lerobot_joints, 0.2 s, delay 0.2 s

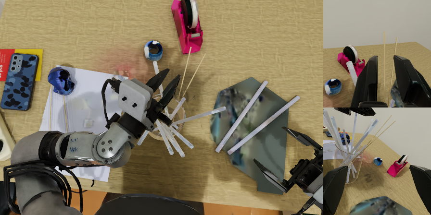R joints 39 -73 -24 -10 67 -44 61, 196 -213 236, 56 83 -8, 80 -52 29, 78. L joints -55 49 -34 -48 -86 20 58, 300 2 272, 86 -50 -6, -48 -85 22, 20. Camera 149 19 701, 20 -1 -98, 12 -99 4
{"right_j1.pos": 39.2, "right_j2.pos": -73.0, "right_j3.pos": -23.9, "right_j4.pos": -9.5, "right_j5.pos": 67.4, "right_j6.pos": -44.2, "right_j7.pos": 60.5, "right_grip.pos": 95, "left_j1.pos": -55.0, "left_j2.pos": 49.0, "left_j3.pos": -34.5, "left_j4.pos": -48.1, "left_j5.pos": -86.5, "left_j6.pos": 19.7, "left_j7.pos": 57.9, "left_grip.pos": 24}

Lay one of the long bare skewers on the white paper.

{"right_j1.pos": 38.0, "right_j2.pos": -74.0, "right_j3.pos": -24.2, "right_j4.pos": -8.6, "right_j5.pos": 75.9, "right_j6.pos": -41.0, "right_j7.pos": 64.1, "right_grip.pos": 96, "left_j1.pos": -55.0, "left_j2.pos": 49.0, "left_j3.pos": -34.5, "left_j4.pos": -48.1, "left_j5.pos": -86.5, "left_j6.pos": 19.7, "left_j7.pos": 57.9, "left_grip.pos": 24}
